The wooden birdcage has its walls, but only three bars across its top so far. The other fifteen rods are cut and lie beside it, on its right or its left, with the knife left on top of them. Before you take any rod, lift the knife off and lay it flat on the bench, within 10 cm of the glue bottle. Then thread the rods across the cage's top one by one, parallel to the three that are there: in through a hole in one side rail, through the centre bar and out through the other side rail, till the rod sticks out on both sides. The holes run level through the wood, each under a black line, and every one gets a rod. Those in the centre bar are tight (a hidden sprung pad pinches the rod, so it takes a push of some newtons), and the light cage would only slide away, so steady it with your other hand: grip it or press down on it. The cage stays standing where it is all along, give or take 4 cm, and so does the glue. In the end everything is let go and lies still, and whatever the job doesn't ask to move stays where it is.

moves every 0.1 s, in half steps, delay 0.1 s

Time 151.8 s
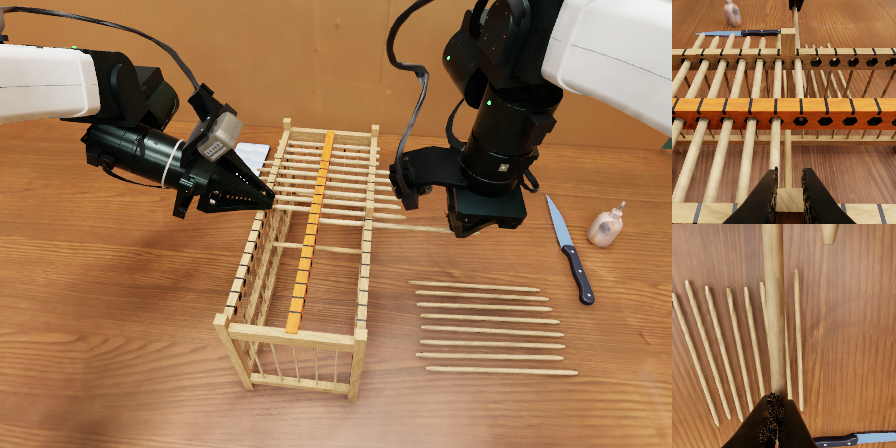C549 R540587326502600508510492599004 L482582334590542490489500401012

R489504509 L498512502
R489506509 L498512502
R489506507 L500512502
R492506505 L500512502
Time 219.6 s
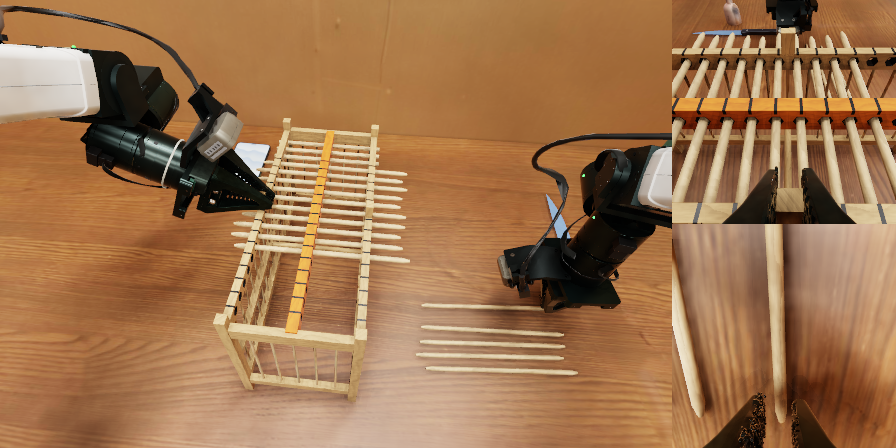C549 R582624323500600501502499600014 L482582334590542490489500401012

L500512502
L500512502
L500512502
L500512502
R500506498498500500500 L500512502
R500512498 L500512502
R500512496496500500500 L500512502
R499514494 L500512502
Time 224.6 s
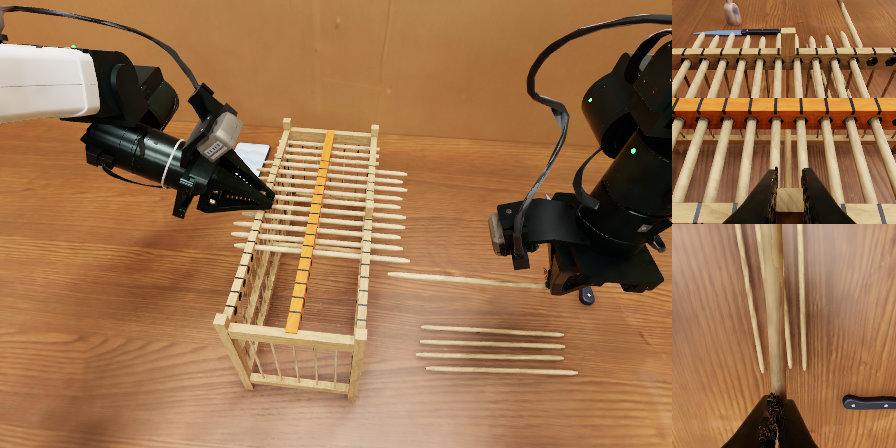C549 R563589308501600501510499599004 L482582334590542490489500401012

R476486498510506501496 L500512502
R480486498510506501496 L500512502
R486486495508504501496 L500512502
R491486495508504501496 L500512502
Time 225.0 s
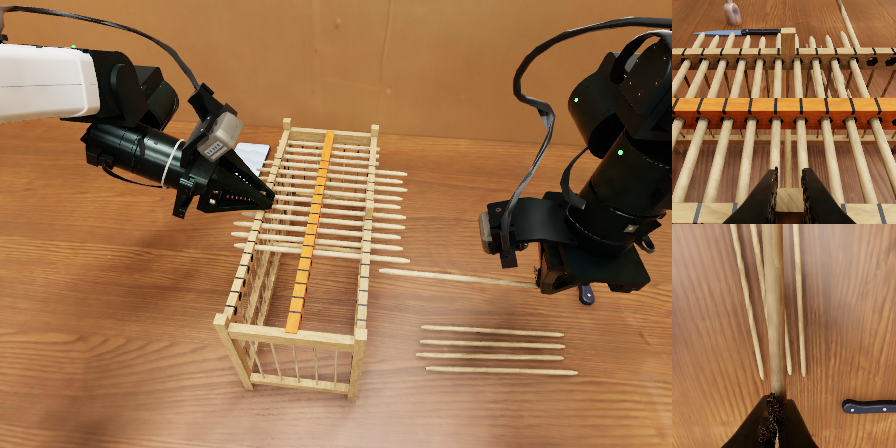C549 R561588308501600502512498599005 L482582334590542490489500401012

R491488495506502501496 L500512502
R491488495506502501496 L500512502
R492488497506502501496 L500512502
R494490497506502501496 L500512502
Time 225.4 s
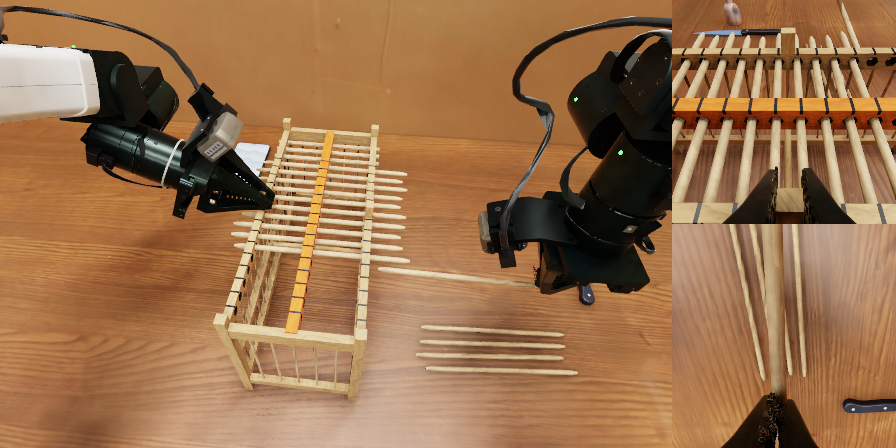C549 R560588308501600503512497599005 L482582334590542490489500401012

R496494498 L500512502
R496498500 L500512502
L500512502
L500512502
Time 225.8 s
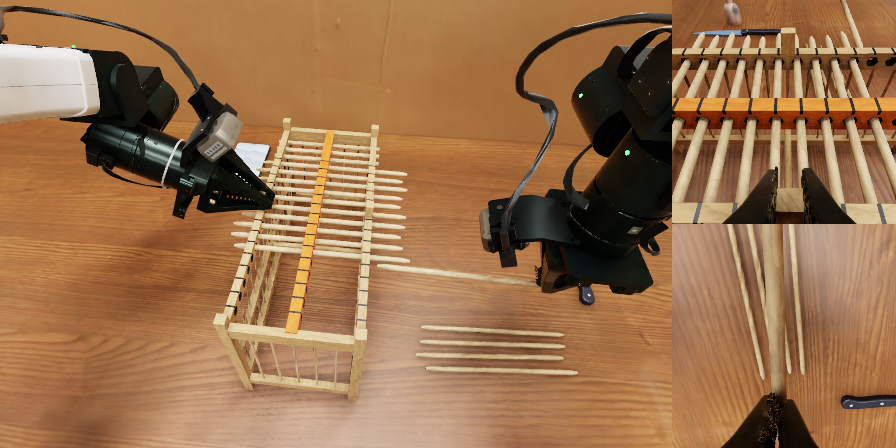C549 R560587307501600505513495599005 L482582334590542490489500401012

L500512502
L500512502
L500512502
R496500500500498500496 L500512502
R492500501500496500496 L500512502
R484500499500492500496 L500512502
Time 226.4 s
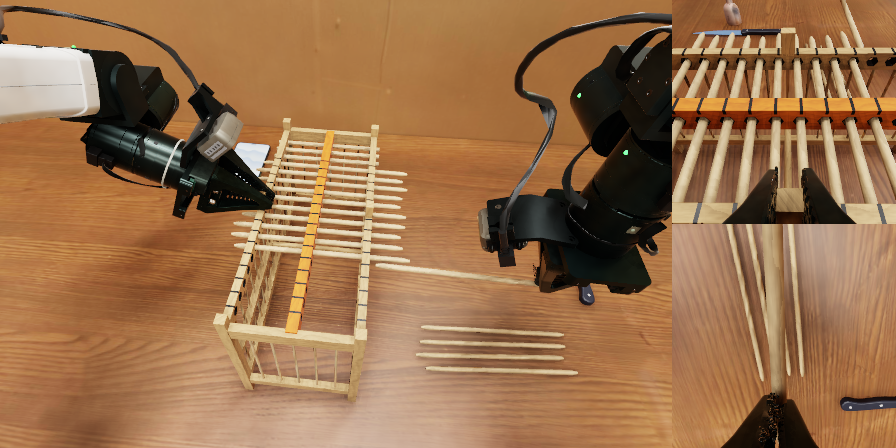C549 R559587308500600505512495599005 L482582334590542490489500401012

R480500500500490500496 L500512502
R478500500500494500496 L500512502
R478500500500500500496 L500512502
R472502501 L500512502
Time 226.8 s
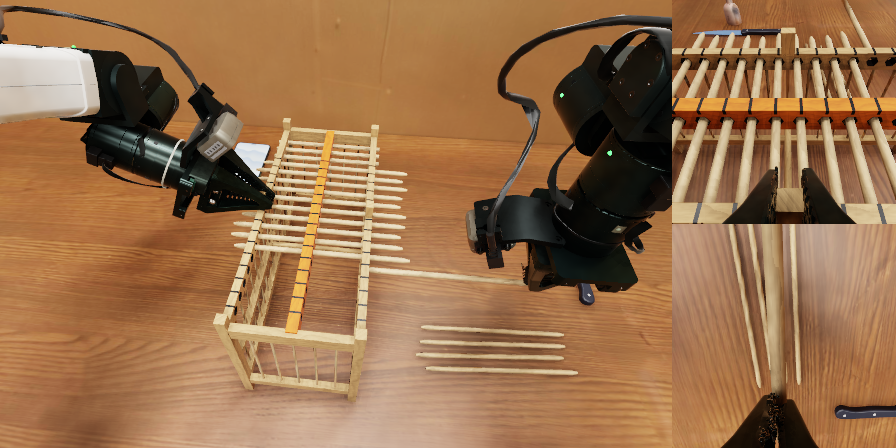C549 R556587308500600506509494599005 L482582334590542490489500401012

R466502501 L500512502
R460504502 L500512502
R456506504 L500512502
R454506504 L500512502
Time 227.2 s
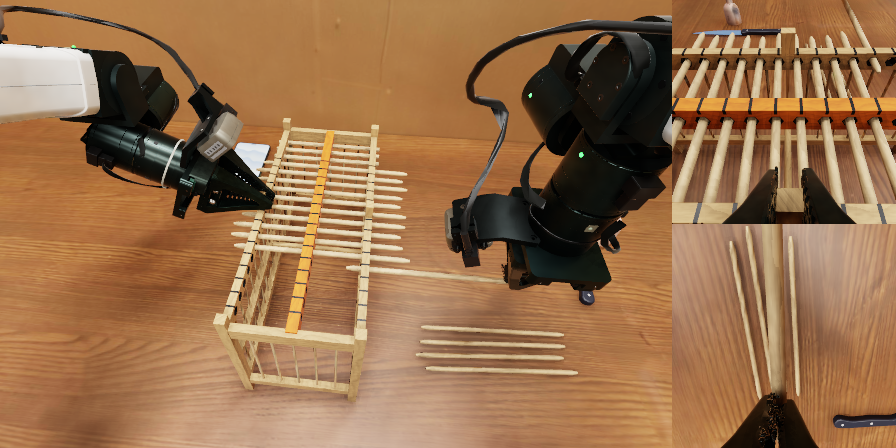C549 R549587309500600507510493599005 L482582334590542490489500401012

R458506506 L500512502
R470506505 L500512502
R474504506 L500512502
R477502508 L500512502
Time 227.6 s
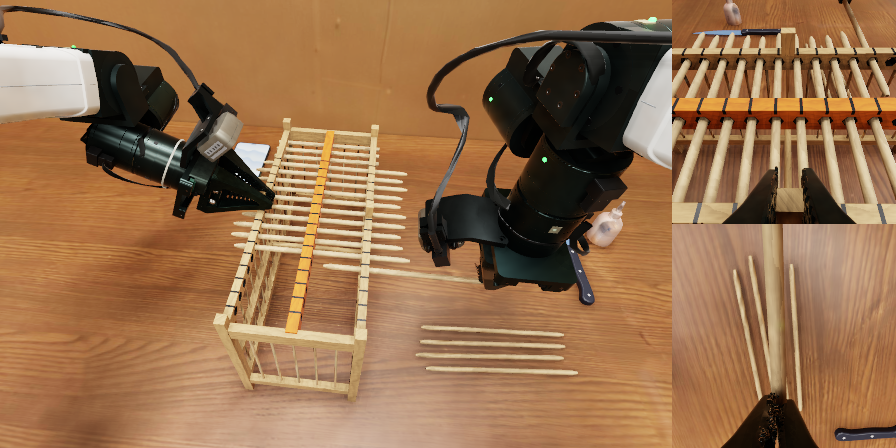C549 R544588308500600507511493599005 L482582334590542490489500401012

R475502508 L500512502
R481500508 L500512502
R483500508 L500512502
R483500508 L500512502
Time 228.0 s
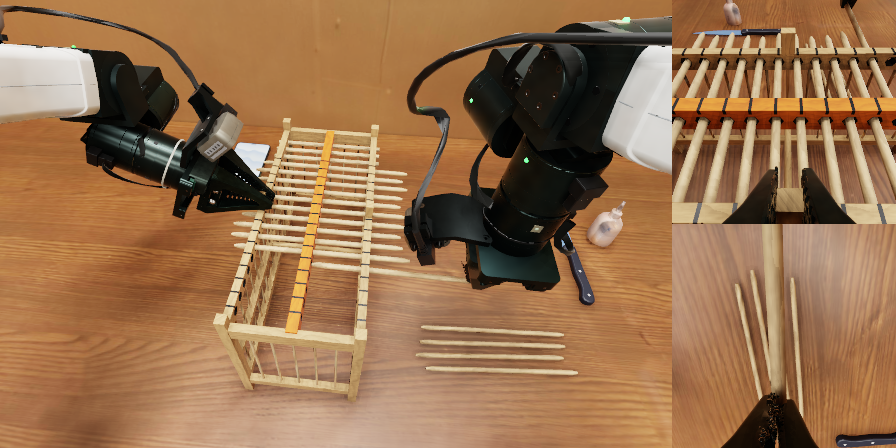C549 R541588309500600506511494599005 L482582334590542490489500401012

R481500510 L500512502
R481500510 L500512502
R487500509 L500512502
R491500507 L500512502
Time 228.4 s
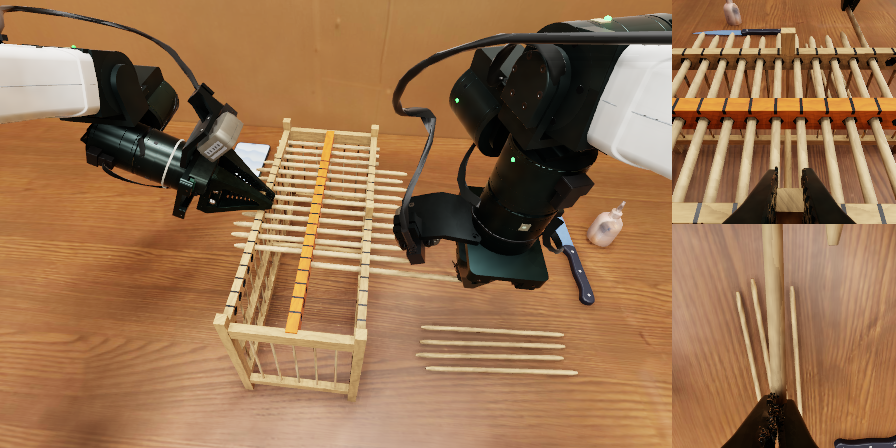C549 R539588309500600507511494599005 L482582334590542490489500401012

R493500507 L500512502
R493500507 L500512502
R493500507 L500512502
R493500507 L500512502
R495500507 L500512502
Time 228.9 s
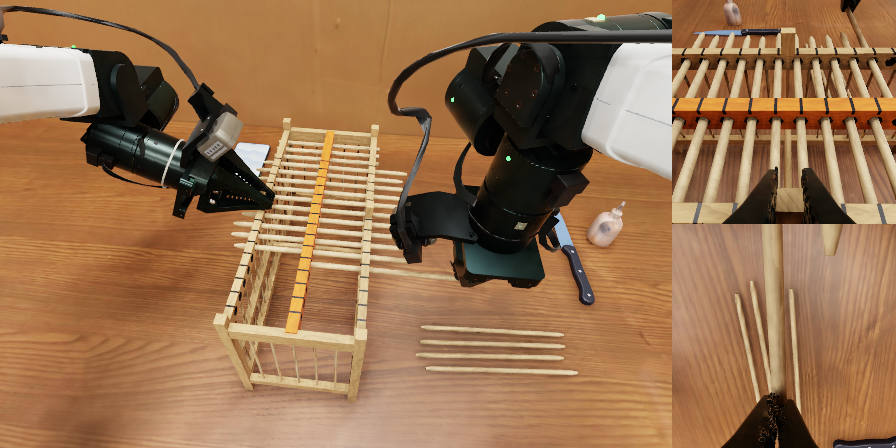C549 R538588310500600506510494599005 L482582334590542490489500401012

R496500504 L500512502
L500512502
L500512502
L500512502
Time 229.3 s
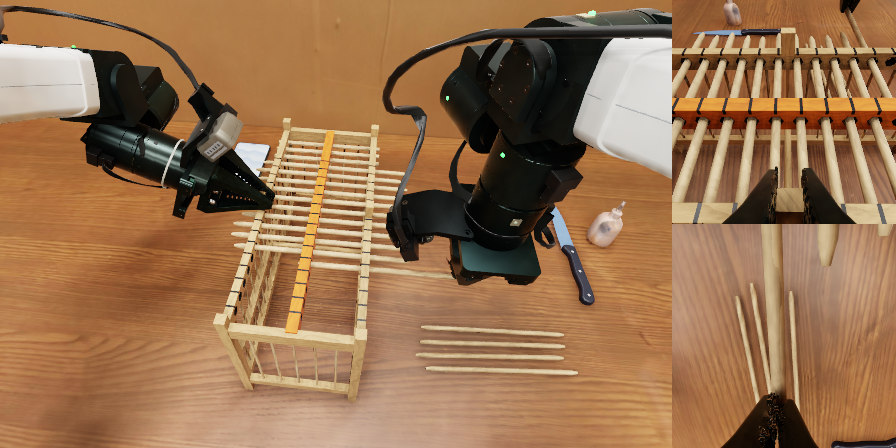C549 R538588310500600505510495599005 L482582334590542490489500401012

L500512502
L500512502
L500512502
R494502501 L500512502
R484502501 L500512502
R470502501500500502496 L500512502
R460502502500500504496 L500512502
R452502502 L500512502
R446502503 L500512502
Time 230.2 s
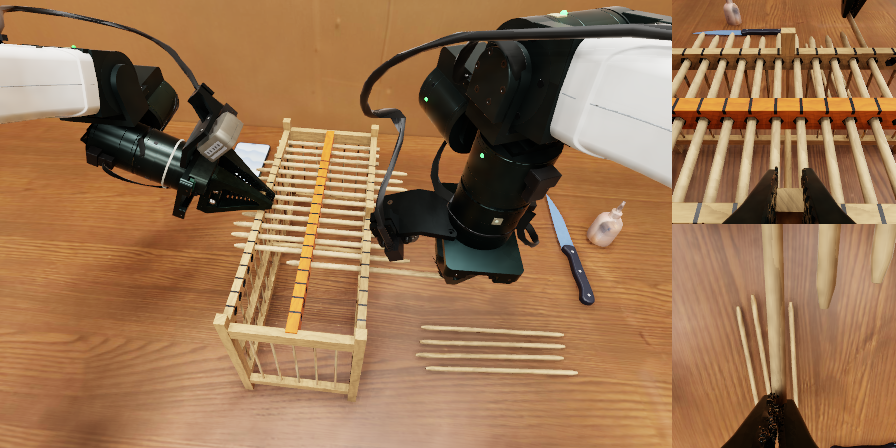C549 R533588310501600506509494599005 L482582334590542490489500401012

R444502503499500506496 L500512502
R444500503499500506496 L500512502
R442500503499500506496 L500512502
R438500506501500508496 L500512502
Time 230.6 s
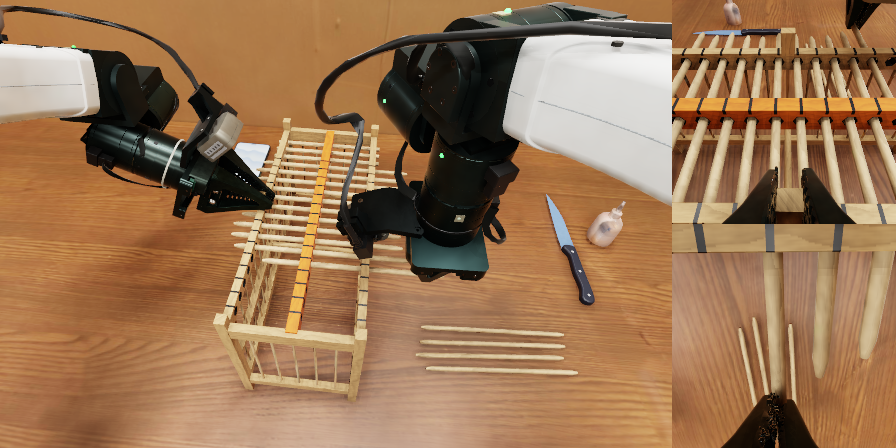C549 R526588311502600506509494599005 L482582334590542490489500401012

R438500506501500508496 L500512502
R436500506501500508496 L500512502
R442500505501500508496 L500512502
R452500504501500508496 L500512502
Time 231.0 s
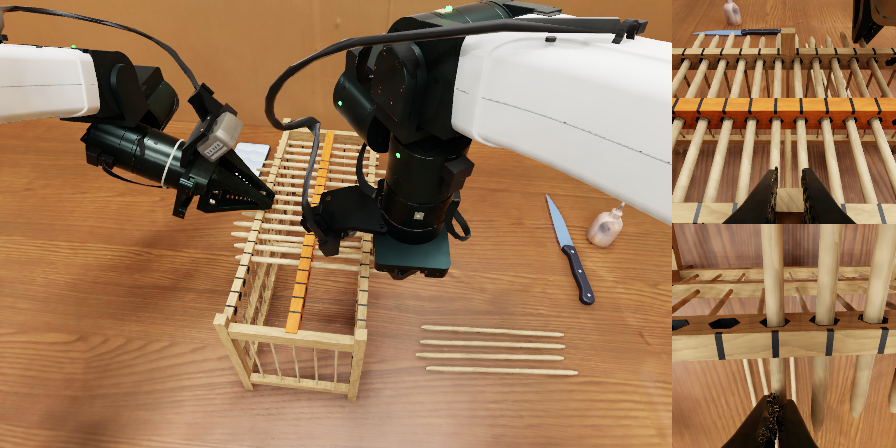C549 R518588312503600506509494599005 L482582334590542490489500401012

R468500503499500508496 L500512502
R476502502499498508496 L500512502
R496500500499498508514 L500512502
R512500499499500506510 L500512502
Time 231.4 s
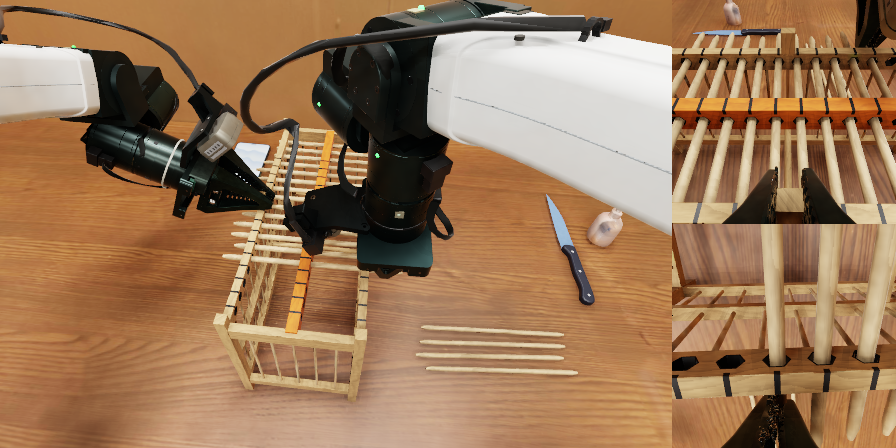C549 R516588312502600506509494599007 L482582334590542490489500401012

R544500496498500504506 L500512502
R576498493 L500512502
R590494492502500500500 L500512502
R590498494504496500500 L500512502
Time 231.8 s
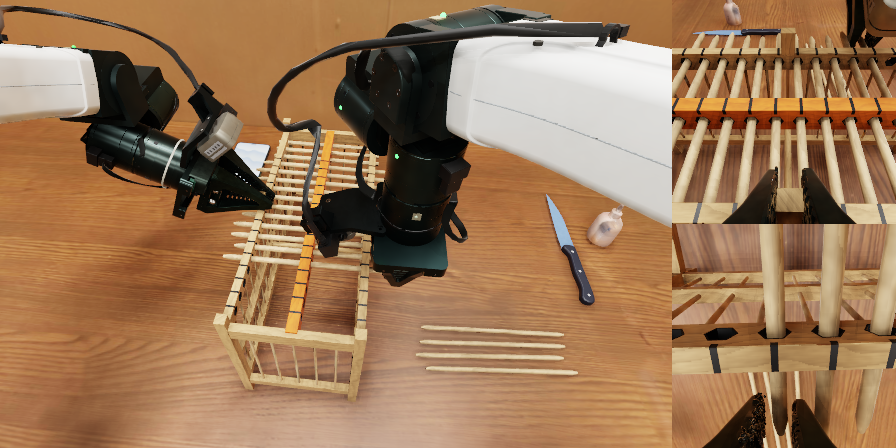C549 R523589311502600503511497599014 L482582334590542490489500401012

R588510494504494500500 L500512502
R590522494502492500500 L500512502
R590528494502492500500 L500512502
R588528496502492500500 L500512502
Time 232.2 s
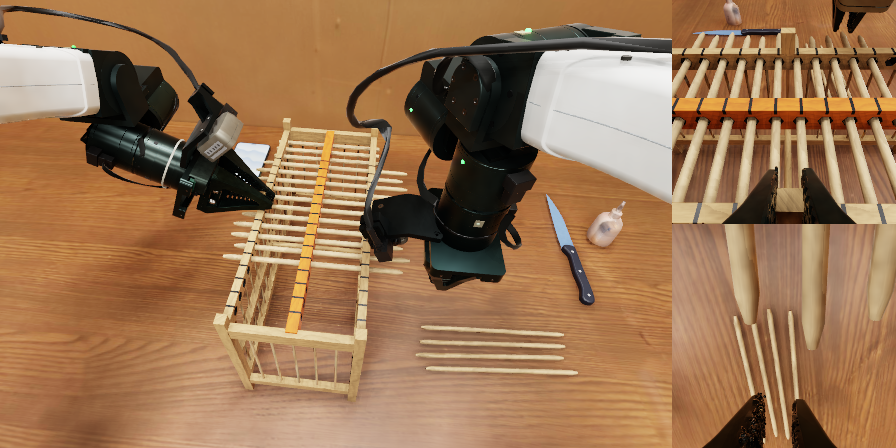C549 R536593312502600503511497599014 L482582334590542490489500401012

R586530496502492500500 L500512502
R584534494502490500500 L500512502
R584534492500490502500 L500512502
R584532492500490502500 L500512502
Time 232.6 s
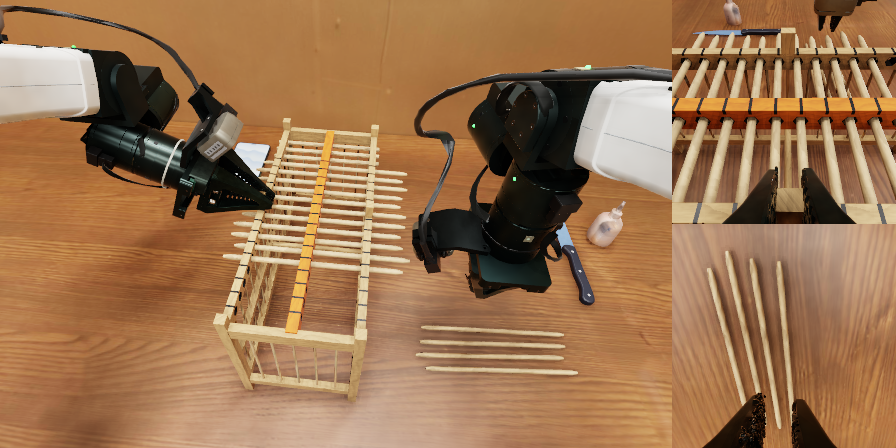C549 R550599313502600503511497599014 L482582334590542490489500401012

R584534492502490502500 L500512502
R582538493500490500500 L500512502
R579542489496490500500 L500512502
R579546491496490500500 L500512502
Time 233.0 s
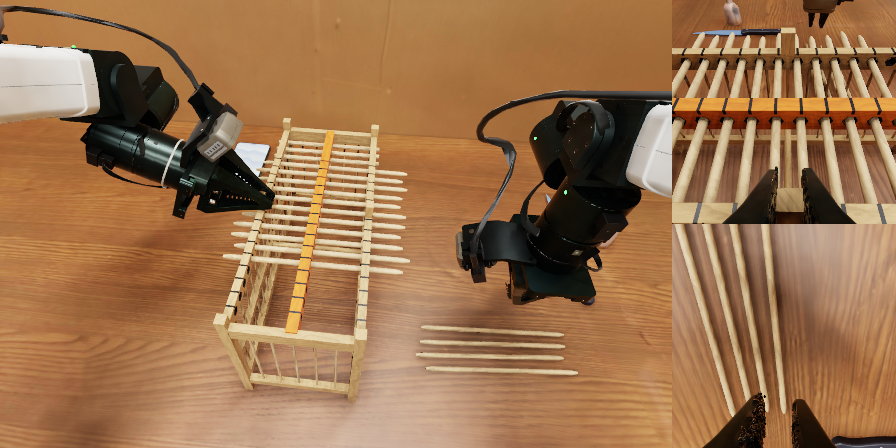C549 R563604314501600505510495599014 L482582334590542490489500401012

R581550489494490501500 L500512502
R579548487494490501500 L500512502
R553536485496490500500 L500512502
R535540483496492500500 L500512502
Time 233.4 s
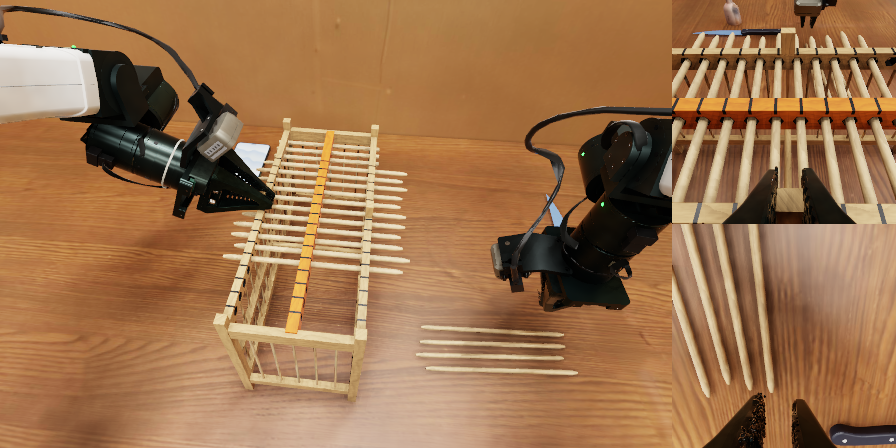C549 R575611315502600503508497600014 L482582334590542490489500401012

R527546484496494500500 L500512502
R525550484494496503500 L500512502
R524546480494498503500 L500512502
R520536482 L500512502
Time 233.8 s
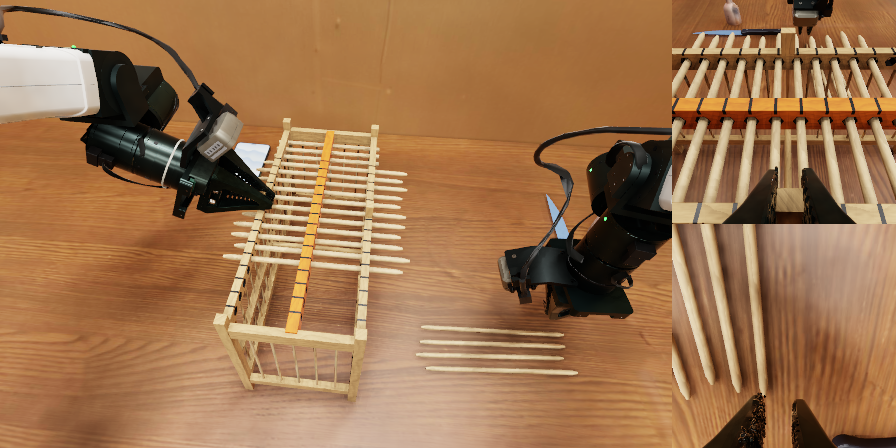C549 R578617316502600503505497600014 L482582334590542490489500401012

R516528480 L500512502
R510526481 L500512502
R508526481 L500512502
R506526481 L500512502
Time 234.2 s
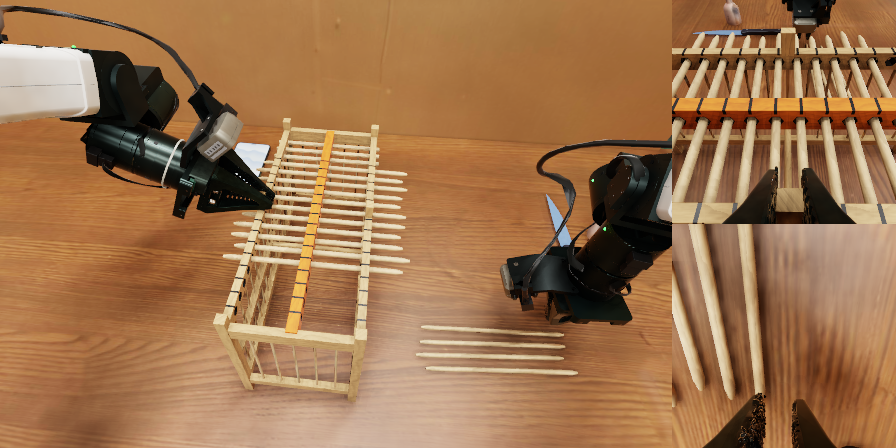C549 R580621316502600503505497600014 L482582334590542490489500401012

R506526481 L500512502
R506526481 L500512502
R506522481 L500512502
R506514479 L500512502
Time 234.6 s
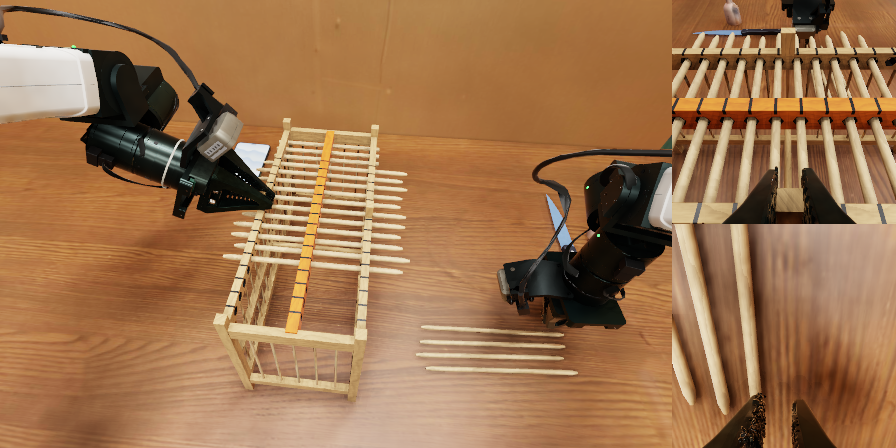C549 R580623316501600503504497600014 L482582334590542490489500401012

R506510481 L500512502
R506508481 L500512502
R506508481 L500512502
R506508481 L500512502
R505504488 L500512502
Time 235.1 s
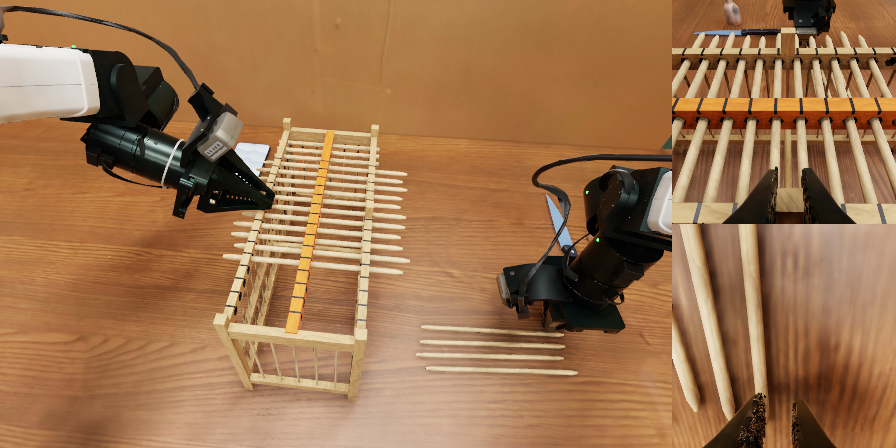C549 R580625314501600502505498600014 L482582334590542490489500401012

R503500494 L500512502
L500512502
L500512502
R500496502 L500512502
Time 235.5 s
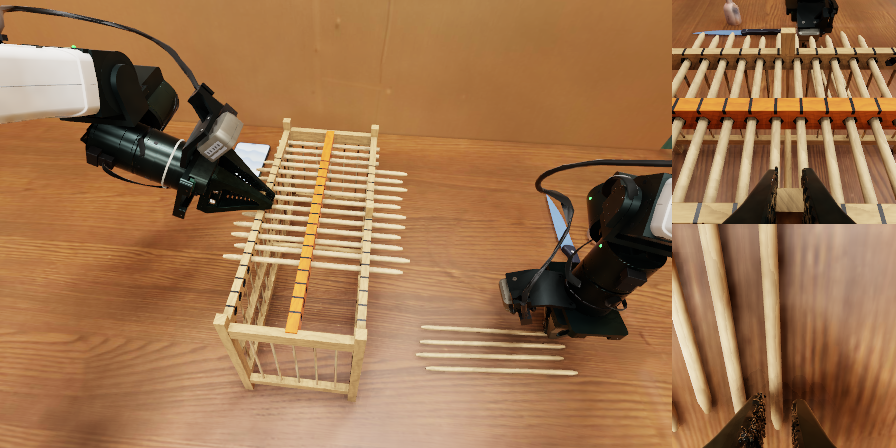C549 R580625313500600501505499600014 L482582334590542490489500401012

R500496502 L500512502
R500496502 L500512502
R500496502 L500512502
R500496502 L500512502
R500496502 L500512502
R500496502 L500512502
L500512502
L500512502
L500512502
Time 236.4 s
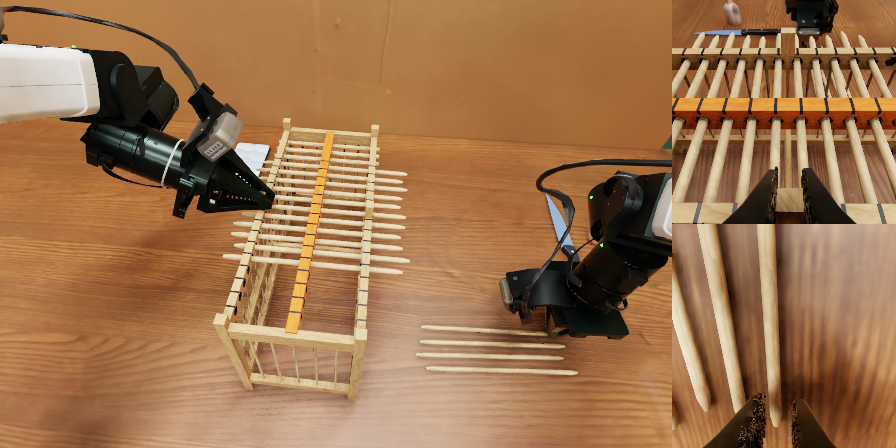C549 R580625313501600502505498600014 L482582334590542490489500401012

L500512502
R500506498498500500500 L500512502
R500512496496500500500 L500512502
R500514496 L500512502
R497518494494500503500 L500512502
R497524490490500503500 L500512502
R497526488490500503500 L500512502
R497526490490500503500 L500512502
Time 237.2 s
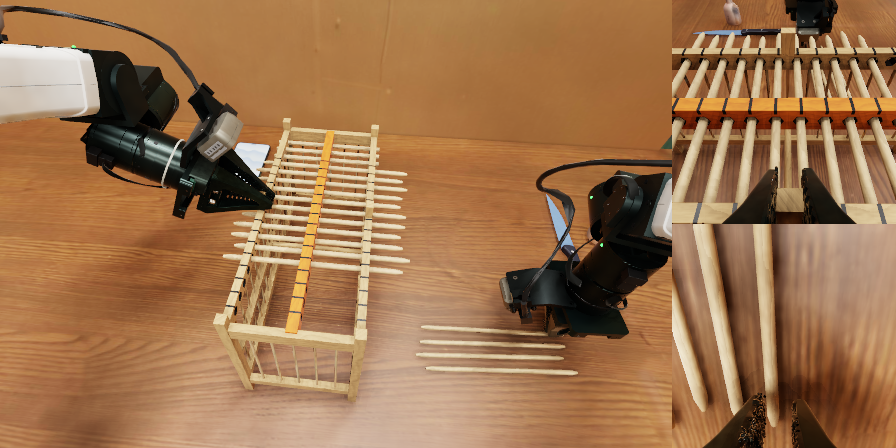C549 R580625313500600501505499600014 L482582334590542490489500401012

R497522490492500503500 L500512502
R497520492492500503500 L500512502
R497518492492500503500 L500512502
R497518492492500503500 L500512502
R497518492492500503500 L500512502
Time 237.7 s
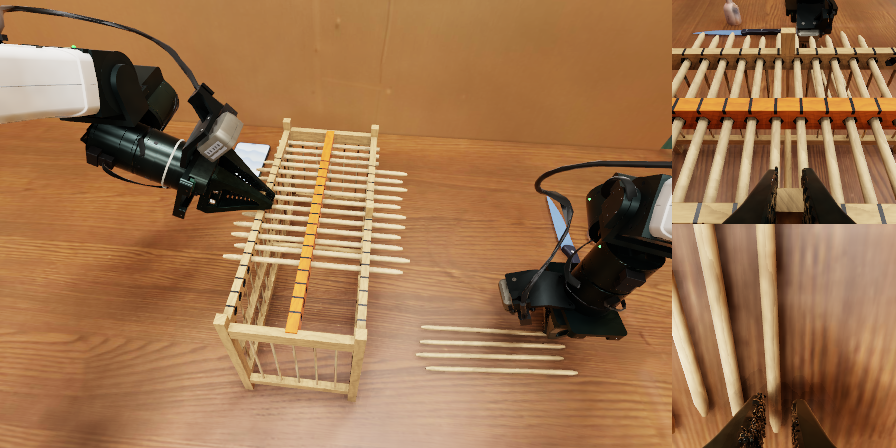C549 R580626313500600500505500600014 L482582334590542490489500401012

R497514494 L500512502
R500506498 L500512502
L500512502
L500512502
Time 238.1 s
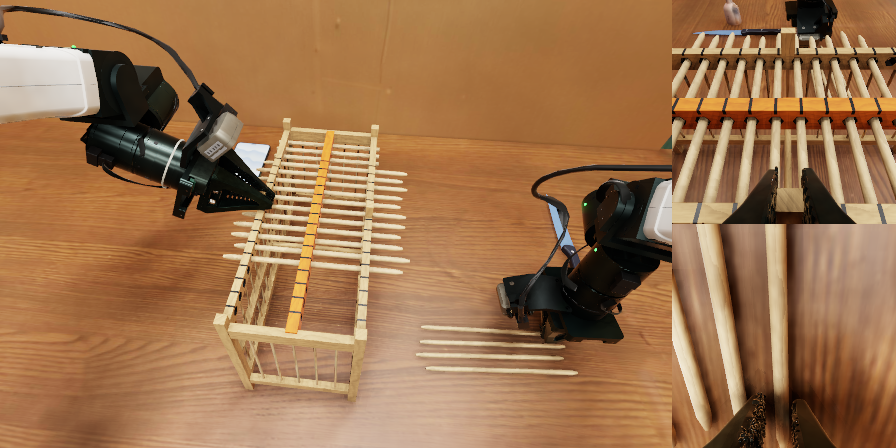C549 R580628312499600498505502600014 L482582334590542490489500401012

L500512502
L500512502
L500512502
R500502502500500500486 L500512502
R500502502500500500486 L500512502
L500512502
L500512502
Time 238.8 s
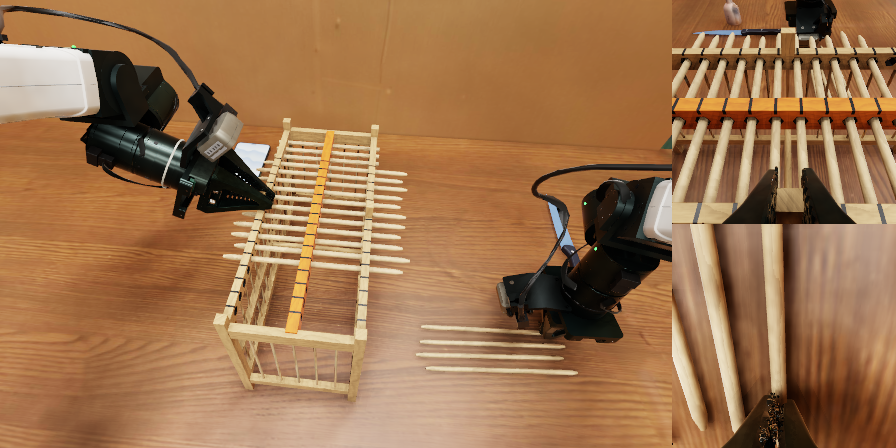C549 R580628313499600499505501600004 L482582334590542490489500401012

L500512502
R503480506508500497496 L500512502
R507458515516500495496 L500512502
R508436521523500490496 L500512502
R511414529531500487496 L500512502
R499400508523500492496 L500512502
R486398483508502497496 L500512502
R477384468500504500496 L500512502
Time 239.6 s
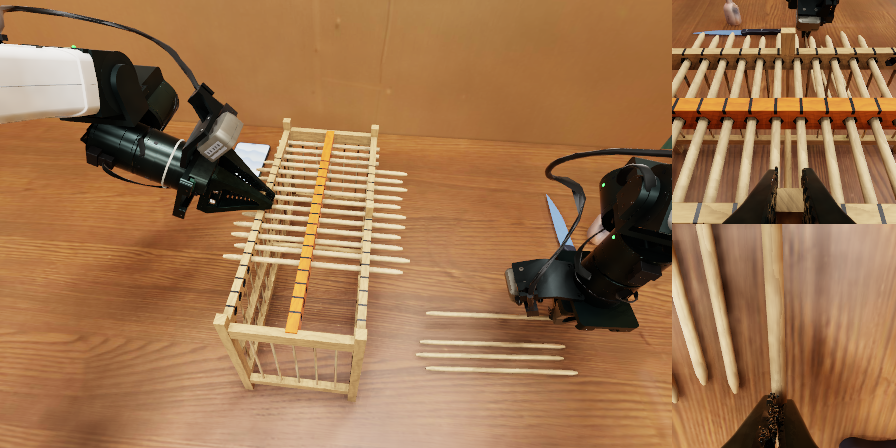C549 R580617311501600504505496600005 L482582334590542490489500401012

R474368474502506500496 L500512502
R468360475504508500496 L500512502
R465362473504508500496 L500512502
R460390482508508499496 L500512502
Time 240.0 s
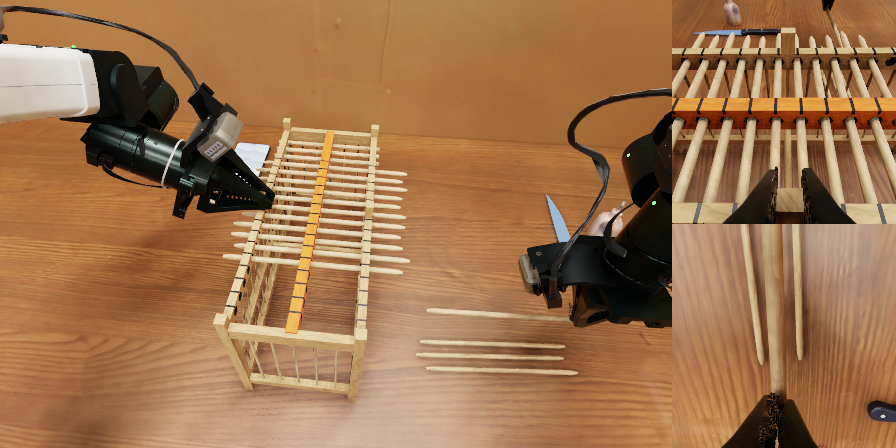C549 R574598303498600495507505600004 L482582334590542490489500401012

R453416492514508497496 L500512502
R448446503516506497496 L500512502
R450462507518506498496 L500512502
R458470506516508499496 L500512502
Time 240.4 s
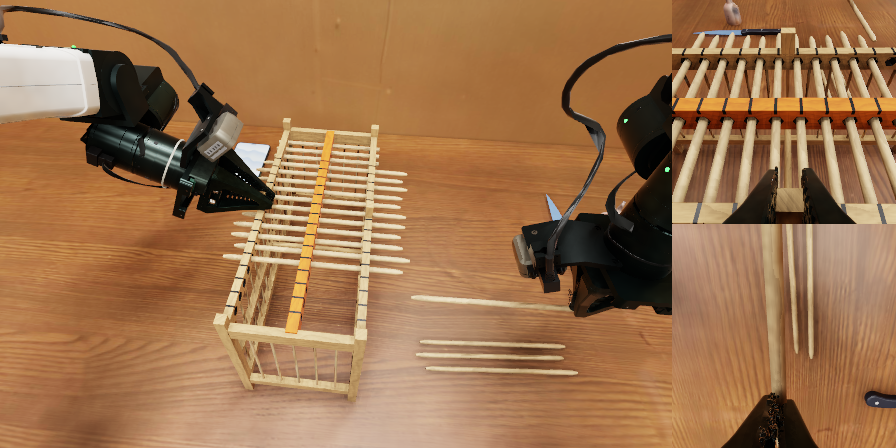C549 R567590303499600497507503600004 L482582334590542490489500401012

R472474503514508499496 L500512502
R476478502512508499496 L500512502
R476480502512506499496 L500512502
R476482500512506499496 L500512502
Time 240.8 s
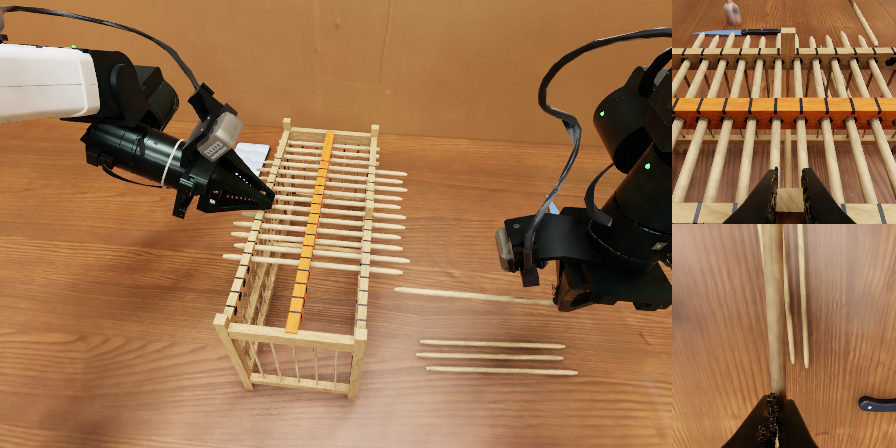C549 R563589303499600499509501600005 L482582334590542490489500401012

R480482498512506499496 L500512502
R482484498512506499496 L500512502
R480486498510506499496 L500512502
R480488496510506499496 L500512502
